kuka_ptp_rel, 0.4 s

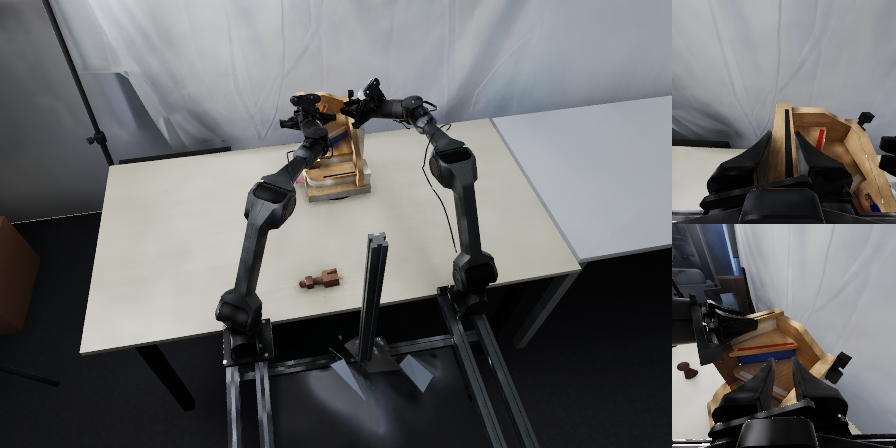R joints 5 132 -114 79 46 -94, 584 -82 258, 59 75 -30, 80 -59 9, 21. L joints -34 129 -111 79 36 -90, 590 46 262, 96 3 -26, 3 -100 0, 26. Camera -560 166 1146, 62 -12 -78, -18 -98 0

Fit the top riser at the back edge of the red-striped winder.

R: GRIP(21.6)
L: PTP_REL {A1 0.34, A2 -0.94, A3 -1.28, A4 0.31, A5 0.59, A6 0.75}
L: GRIP(52.9)
